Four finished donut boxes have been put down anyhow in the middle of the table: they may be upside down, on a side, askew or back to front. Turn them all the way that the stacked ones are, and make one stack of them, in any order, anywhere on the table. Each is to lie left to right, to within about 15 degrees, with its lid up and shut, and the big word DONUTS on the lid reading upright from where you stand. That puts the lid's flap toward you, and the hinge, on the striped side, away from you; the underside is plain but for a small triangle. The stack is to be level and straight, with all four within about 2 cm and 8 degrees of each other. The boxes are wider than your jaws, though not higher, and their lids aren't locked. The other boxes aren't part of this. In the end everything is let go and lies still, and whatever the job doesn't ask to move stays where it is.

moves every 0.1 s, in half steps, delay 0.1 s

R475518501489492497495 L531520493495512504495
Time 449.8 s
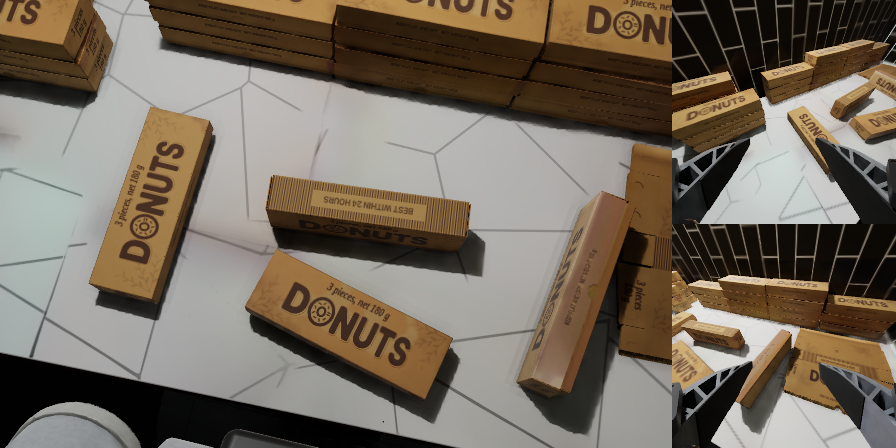C575 R606698265487558581599504513080e569686156 L385695318553559561574502433080e383678211

R451536501478482494495 L565540488490526507495
R422554503466470491489 L601562482484542509488
R411564502462464490491 L614572479482548509490e477462523
R403568502458458491485 L622576474481552507485e473454537
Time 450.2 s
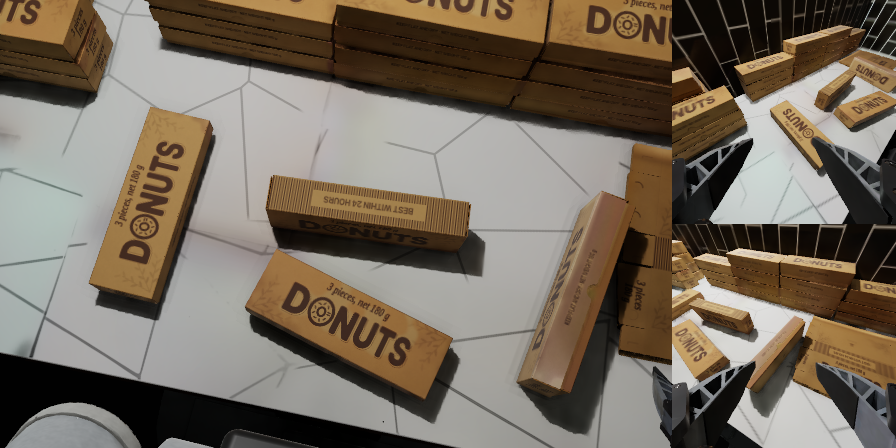C575 R594708265479573565596502529068e577680157 L402705315562566541555500417068e381675215

R403568502456454491489 L623578472481554505489
R403566502457450493484 L621578473482556503484
R403566502458448497489 L622576474484556500489
R403566502460448499485 L622574474483554499484e480446616
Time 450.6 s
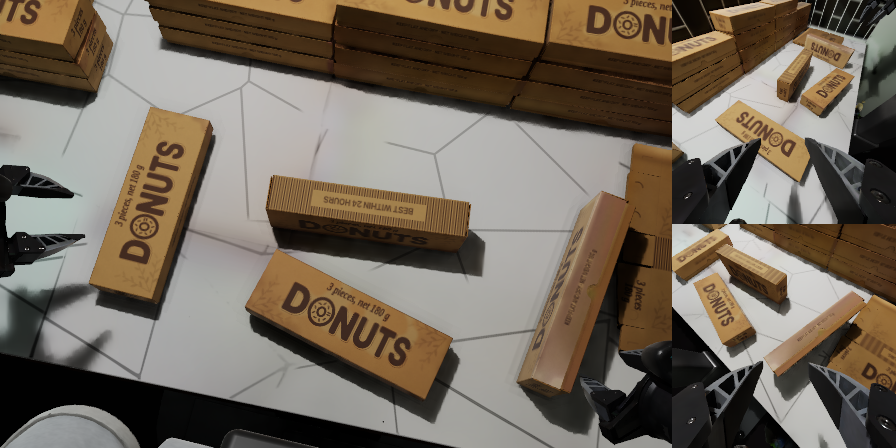C575 R575721265466589531582512555048e594668169 L426720311570571507519491402049e376666229

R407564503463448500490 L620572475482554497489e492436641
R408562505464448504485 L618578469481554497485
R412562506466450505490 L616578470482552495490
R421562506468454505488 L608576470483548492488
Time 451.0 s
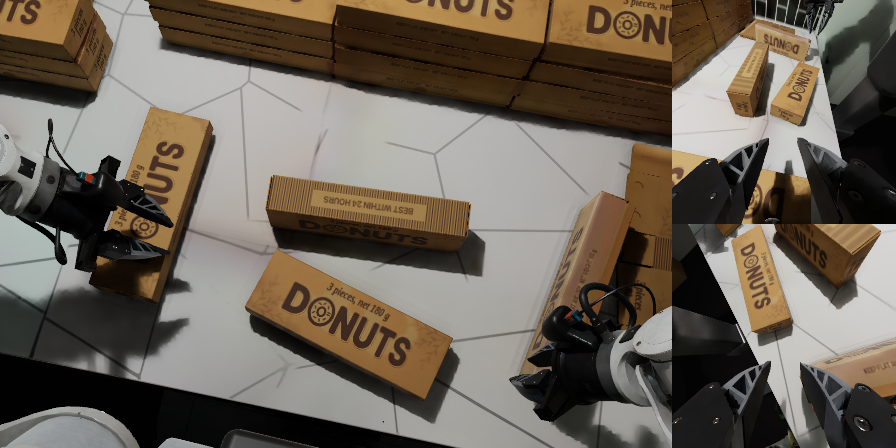C575 R556734265456590496560533573030e610657199 L452733307570566474481481404030e380655259

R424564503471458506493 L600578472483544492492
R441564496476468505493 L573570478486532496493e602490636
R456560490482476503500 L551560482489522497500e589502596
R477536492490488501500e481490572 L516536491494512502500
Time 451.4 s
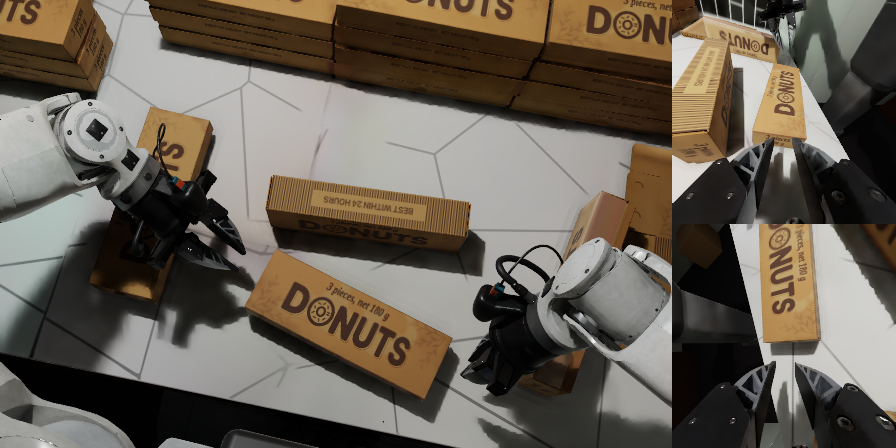C575 R545744266456586474543545578021e611647228 L468744303566559453459476412022e393650285

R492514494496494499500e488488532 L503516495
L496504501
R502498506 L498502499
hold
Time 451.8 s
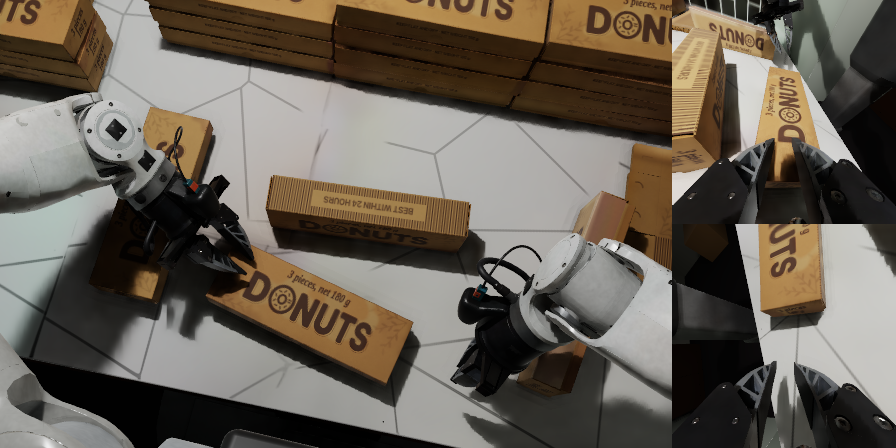C575 R543747265457585470540548578020e609646235 L470747303564559450456474414021e399650290

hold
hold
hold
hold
